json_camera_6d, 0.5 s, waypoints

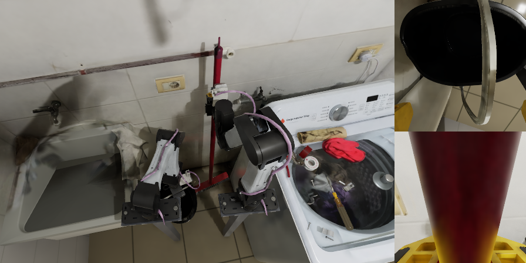R 70 -148 926, -14 -76 63, 99 -13 6, 22. L -124 307 1303, -3 36 93, 47 83 -31, 94. Camera 864, -2 -50 -87
{"right": {"position": [0.070, -0.148, 0.926], "rotation": [-0.040, -0.636, -0.771, 0.989, -0.135, 0.060], "gripper": 0.022}, "left": {"position": [-0.124, 0.307, 1.303], "rotation": [0.885, -0.425, 0.191, 0.465, 0.829, -0.309], "gripper": 0.094}}

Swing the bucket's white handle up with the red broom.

{"right": {"position": [0.063, -0.125, 0.959], "rotation": [-0.096, -0.725, -0.682, 0.916, -0.332, 0.224], "gripper": 0.000}, "left": {"position": [-0.126, 0.319, 1.301], "rotation": [0.885, -0.413, 0.214, 0.463, 0.823, -0.329], "gripper": 0.094}}
